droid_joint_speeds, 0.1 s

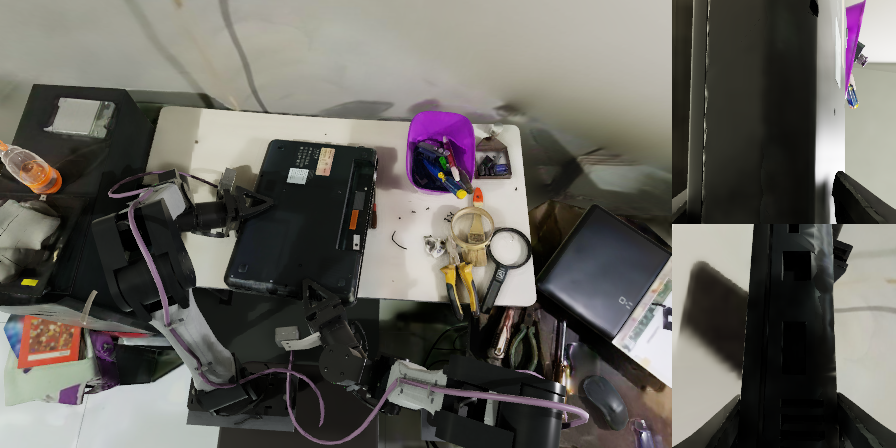R joints 77 101 25 56 42 -74, 195 108 215, 81 53 -25, 23 11 97, 43. L joints 24 125 72 -49 69 10, 372 225 168, 31 -88 -35, 17 -31 93, 58. Camera 56 58 1003, 33 1 -94, 6 -100 1

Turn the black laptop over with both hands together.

[0.02, 0.11, -0.05, 0.13, 0.02, 0.09, 1.00, 0.00, 0.01, 0.03, -0.04, 0.05, 0.08, 0.80]
